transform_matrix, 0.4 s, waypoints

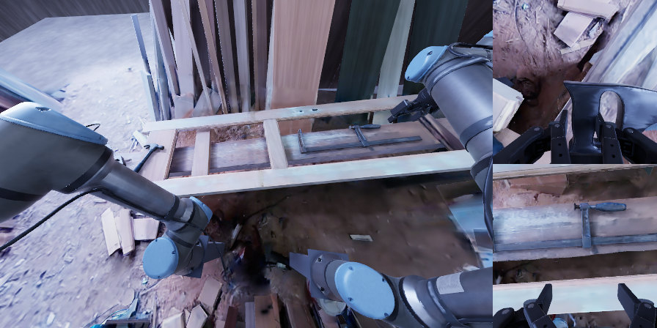R 600 -564 261, 8 1 -100, 14 -99 0, 87. L 346 793 96, 0 0 -100, 71 70 0, 39. Camera 76 -2 758, 47 11 -88, 11 -99 -7
right matrix: 0.987 0.138 0.077 0.600 0.137 -0.990 0.013 -0.564 0.078 -0.002 -0.997 0.261; gripper: 0.087
left matrix: -0.705 0.709 0.004 0.346 0.709 0.705 -0.003 0.793 -0.005 0.001 -1.000 0.096; gripper: 0.039

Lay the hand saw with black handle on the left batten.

right gripper: 0.088
left matrix: -0.705 0.709 0.005 0.346 0.709 0.705 0.000 0.793 -0.003 0.004 -1.000 0.109; gripper: 0.000
